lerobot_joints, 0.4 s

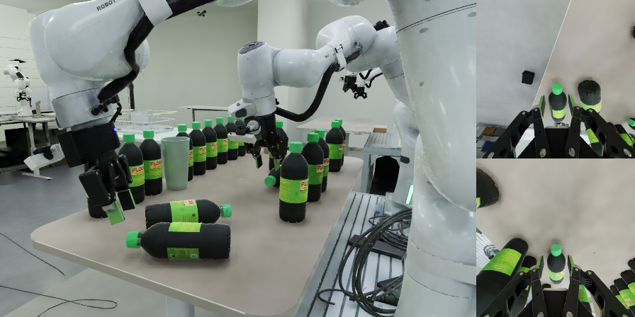R joints 36 35 23 -80 -20 96 -18, 421 78 86, -5 -26 -97, 99 -17 -1, 57. L joints 4 16 13 -106 -6 105 -4, 529 550 89, -24 -11 -96, 41 -91 0, 56. Camera 98 962 315, 42 -88 -22, -90 -43 1
{"right_j1.pos": 35.6, "right_j2.pos": 34.7, "right_j3.pos": 23.3, "right_j4.pos": -79.8, "right_j5.pos": -19.8, "right_j6.pos": 96.0, "right_j7.pos": -18.2, "right_grip.pos": 65, "left_j1.pos": 3.7, "left_j2.pos": 15.9, "left_j3.pos": 13.2, "left_j4.pos": -105.8, "left_j5.pos": -5.8, "left_j6.pos": 105.4, "left_j7.pos": -4.4, "left_grip.pos": 64}

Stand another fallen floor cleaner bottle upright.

{"right_j1.pos": 34.4, "right_j2.pos": 35.0, "right_j3.pos": 22.7, "right_j4.pos": -87.5, "right_j5.pos": -20.8, "right_j6.pos": 104.0, "right_j7.pos": -17.3, "right_grip.pos": 60, "left_j1.pos": 3.5, "left_j2.pos": 17.3, "left_j3.pos": 12.7, "left_j4.pos": -112.7, "left_j5.pos": -6.5, "left_j6.pos": 114.1, "left_j7.pos": -3.5, "left_grip.pos": 59}
